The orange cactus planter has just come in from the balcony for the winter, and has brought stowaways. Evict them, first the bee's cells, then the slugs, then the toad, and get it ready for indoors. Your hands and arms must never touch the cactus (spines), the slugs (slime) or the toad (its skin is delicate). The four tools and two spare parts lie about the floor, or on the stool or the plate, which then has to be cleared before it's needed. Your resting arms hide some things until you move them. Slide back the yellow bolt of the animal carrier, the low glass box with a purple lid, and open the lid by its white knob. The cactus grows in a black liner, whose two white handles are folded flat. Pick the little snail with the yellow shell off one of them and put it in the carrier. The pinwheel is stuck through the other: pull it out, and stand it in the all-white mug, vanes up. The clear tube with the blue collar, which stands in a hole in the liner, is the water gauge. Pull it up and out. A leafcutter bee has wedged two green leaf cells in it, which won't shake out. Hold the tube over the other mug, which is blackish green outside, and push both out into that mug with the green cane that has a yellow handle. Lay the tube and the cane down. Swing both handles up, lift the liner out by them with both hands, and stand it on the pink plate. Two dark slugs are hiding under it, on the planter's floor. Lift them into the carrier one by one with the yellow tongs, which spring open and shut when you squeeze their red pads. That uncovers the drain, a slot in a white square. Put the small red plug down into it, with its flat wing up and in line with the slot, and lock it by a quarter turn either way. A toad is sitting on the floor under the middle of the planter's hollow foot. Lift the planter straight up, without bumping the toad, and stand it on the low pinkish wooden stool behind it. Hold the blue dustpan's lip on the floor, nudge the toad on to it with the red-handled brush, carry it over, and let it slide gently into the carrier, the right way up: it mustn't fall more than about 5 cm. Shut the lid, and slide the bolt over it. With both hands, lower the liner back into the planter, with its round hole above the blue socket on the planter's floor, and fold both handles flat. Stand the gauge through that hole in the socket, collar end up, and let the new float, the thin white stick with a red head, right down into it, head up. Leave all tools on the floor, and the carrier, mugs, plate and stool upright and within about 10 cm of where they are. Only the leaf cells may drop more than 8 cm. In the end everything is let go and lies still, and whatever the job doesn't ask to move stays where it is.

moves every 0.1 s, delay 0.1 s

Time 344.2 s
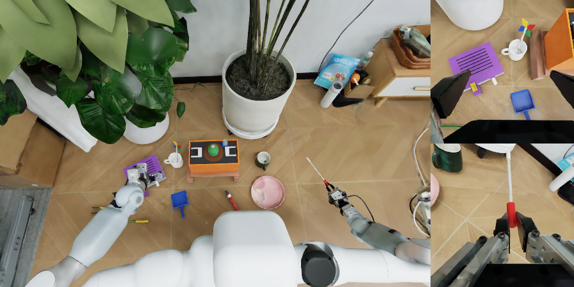C566 R640822333479557580576458550012e654700231 L416785340499579561600500502099e379697218

R498440509504486483490e483495431
R494441513504487485490
R487450509503486488490
R486454508502486488490
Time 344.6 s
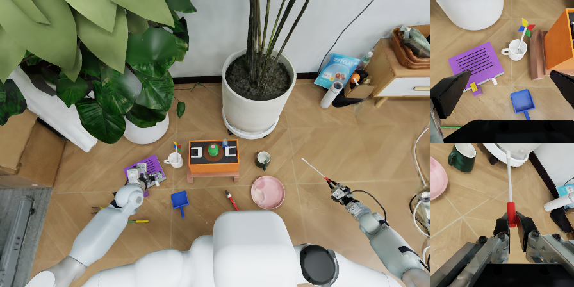C566 R637802335475559577553442562012e649699209 L416785340499579561600500502099e379697218

R487455507502486487490
R486454508503485487490
R486454507503486487490
R486455507502486487490e492505485
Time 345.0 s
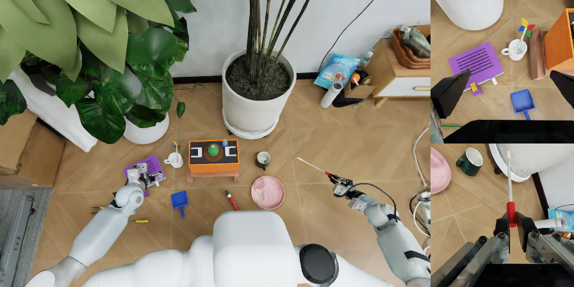C566 R631785336472562573527432569012e646697202 L416785340499579561600500502099e379697218

R485455507502485487490e494507489
R485453510504485487490
R482456510503486487490
R479459510503486487490
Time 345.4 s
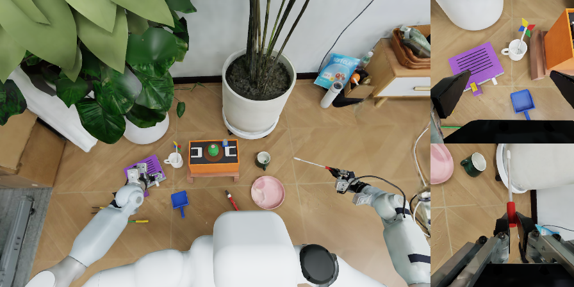C566 R625770338469567568500429570012e644698199 L416785340499579561600500502099e379697218

R473464512503485486490
R469469514502485486490
R465477515502485488490
R465483515503486488490
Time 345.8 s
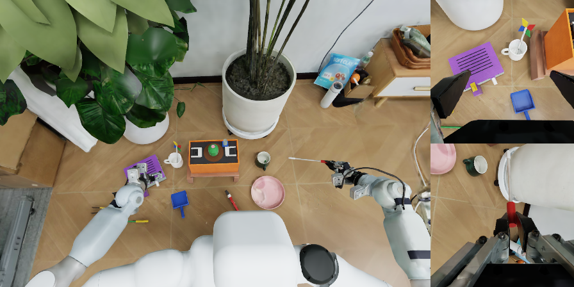C566 R614759342469571563472429565012e647698204 L416785340499579561600500502099e379697218

R474491510502490492490
R472493510502491492490
R470497512501489490490
R470496511501490492490
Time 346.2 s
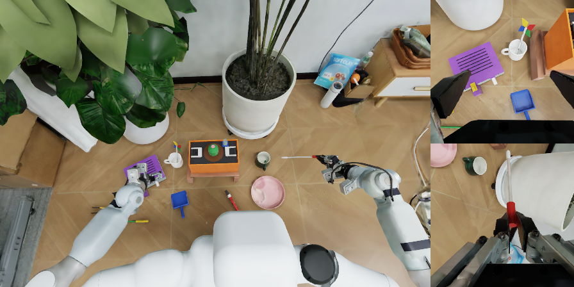C566 R603757346470574560454433558012e650699212 L416785340499579561600500502099e379697218

R472497511502490492490
R469499512503488491490
R471499510502490493490
R472499510502490492490
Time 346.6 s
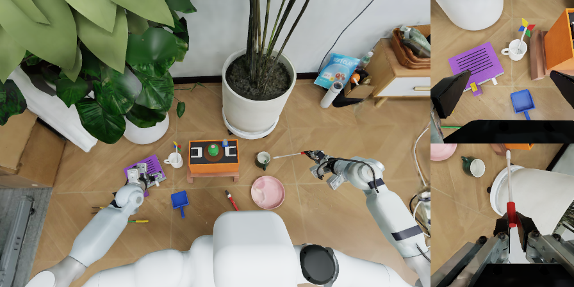C566 R592757349469575558439438549012e653698223 L416785340499579561600500501099e379697218

R469499513502489490490
R471498510502490493490
R472498510502490493490
R470499513502488490490
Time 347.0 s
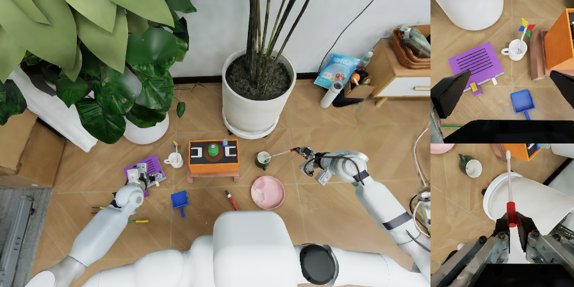C566 R582758353471577556426445538012e655698236 L416785340499579561600500501099e379697218

R472498511502490492490
R472498511503490492490
R470499512503489490490
R471499510502490493490
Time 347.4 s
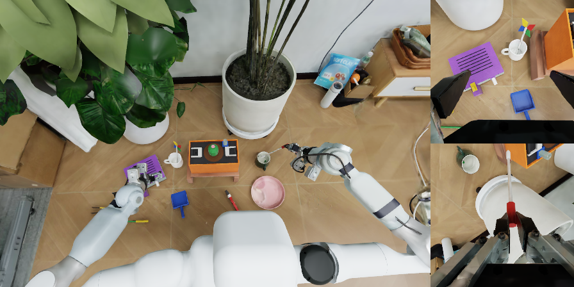C566 R571758358473579555414454524012e654698250 L416785340499579561600500501099e379697218

R473499511502490493490
R472499514503488491490
R474499511502490493490
R475499511502490493490e490489533
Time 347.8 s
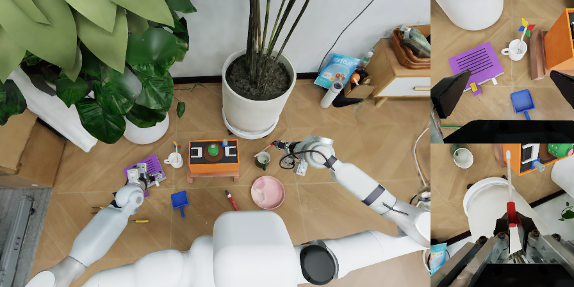C566 R560758361473580553408463509012e651696265 L416785340499579561600500501099e379697218

R471499514503488492490e487487537
R474499512503490493490
R475500512503490494490
R472500513504488492490
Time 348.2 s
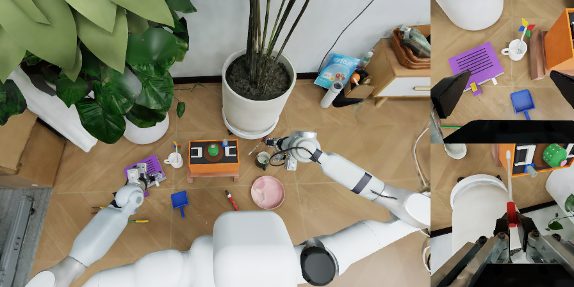C566 R550758366473581553404472493012e646693277 L416785340499579561600500501099e379697218

R475500511503490494490
R474500511503490494490
R471500514503488492490
R473500511502489494490e481484527
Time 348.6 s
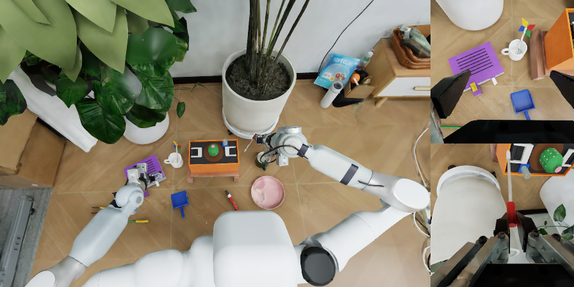C566 R539758370473581552404483476012e640691289 L416785340499579561600500501099e379697218

R475499513503490494490e480482524
R478500514504490493490
R475500511503490494490
R488500507501495496490
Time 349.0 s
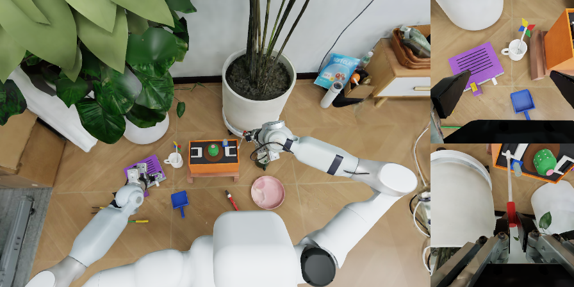C566 R529758374471581551408492461012e632686298 L416785340499579561600500501099e379697218

R490500506501496497490e487483509
R489500507501496497490e486480509
R490499507502496496490
R492499507502496497490
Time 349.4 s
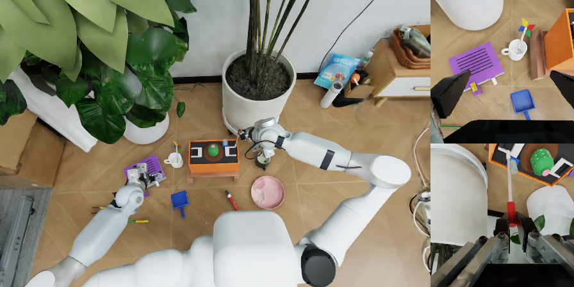C566 R525758376472581551410497456012e627681302 L416785340499579561600500501099e379697218

R493500505501497498490
R494500504501498498490e490482504
R494500504501497498490e489479503
R496499505501497497490
